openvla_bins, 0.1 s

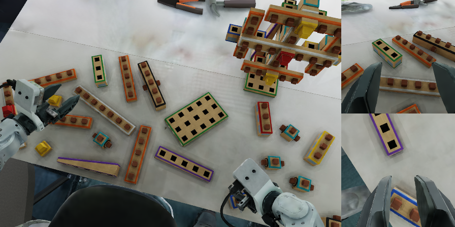R 152 166 582, -39 -6 92, 74 -60 28, 27. L -252 -51 608, 50 -62 60, 85 48 -21, 55. Camera 687, 0 -38 -92

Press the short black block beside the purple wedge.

138 131 123 128 132 136 83 128 128 128 128 128 128 171
